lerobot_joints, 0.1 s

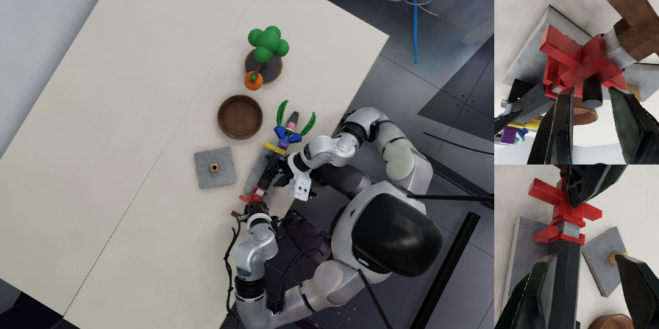R joints -44 -32 42 -43 -22 49 61, 235 38 118, 29 70 -65, 80 19 56, 45. L joints -53 69 -28 -26 51 -75 -47, 236 112 100, 34 -29 -89, 64 77 -1, 23. Camera 293 65 1083, 2 -3 -100, -83 -56 0
{"right_j1.pos": -43.6, "right_j2.pos": -31.8, "right_j3.pos": 42.0, "right_j4.pos": -43.0, "right_j5.pos": -22.4, "right_j6.pos": 49.3, "right_j7.pos": 61.5, "right_grip.pos": 56, "left_j1.pos": -53.1, "left_j2.pos": 69.1, "left_j3.pos": -27.6, "left_j4.pos": -26.1, "left_j5.pos": 51.0, "left_j6.pos": -75.3, "left_j7.pos": -47.2, "left_grip.pos": 28}

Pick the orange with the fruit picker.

{"right_j1.pos": -42.0, "right_j2.pos": -34.1, "right_j3.pos": 51.4, "right_j4.pos": -48.9, "right_j5.pos": -33.9, "right_j6.pos": 57.4, "right_j7.pos": 57.3, "right_grip.pos": 55, "left_j1.pos": -54.2, "left_j2.pos": 72.5, "left_j3.pos": -27.0, "left_j4.pos": -27.0, "left_j5.pos": 47.4, "left_j6.pos": -75.2, "left_j7.pos": -47.2, "left_grip.pos": 28}
